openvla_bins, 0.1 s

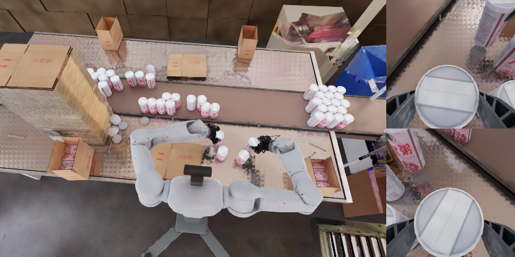R 393 97 1350, -50 -6 86, 68 -65 35, 63. L 169 52 1368, 62 17 76, 30 85 -44, 63. Camera 1365, 1 -46 -89

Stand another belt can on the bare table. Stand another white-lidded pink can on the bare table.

128 131 133 128 128 128 70 127 132 134 127 128 128 68
